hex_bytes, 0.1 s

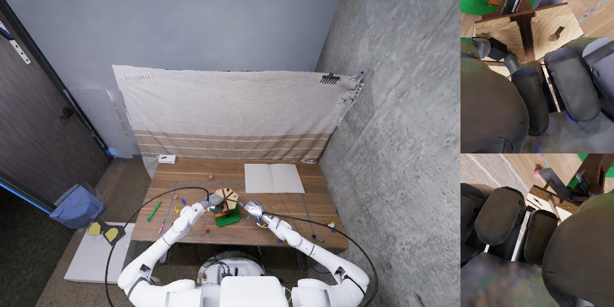R 100 1111 527, -40 85 33, 40 49 -77, 93, tips -25 -114 238, -29 -220 238, 4 -138 136, 28 -137 128, 36 -151 114. L -36 1105 537, 20 98 2, 21 -6 98, 18, tips -52 154 219, -50 180 220, -24 140 124, -1 144 121, 16 150 113. Camera 1317, 1 74 67, 100 -1 0

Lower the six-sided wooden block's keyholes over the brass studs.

80080080080080080000B80080080080080080080080080080080080080080080080780381C800800800FFF800800800800800800800800800800800800800800800
